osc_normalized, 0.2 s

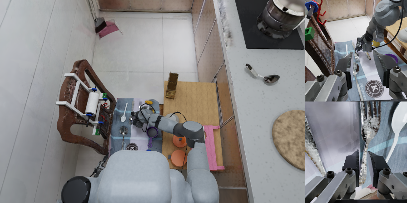R 539 138 22, 38 41 -83, 3 89 45, 16. L 181 195 329, 91 -19 -37, -21 -98 0, 28. Camera 28 -34 1420, 41 2 -91, 5 -100 1

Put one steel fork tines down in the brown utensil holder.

[0.013, 0.015, -0.023, 0.000, 0.000, 0.000, 0.67, 0.000, 0.000, 0.000, 0.000, 0.000, 0.000, 0.44]
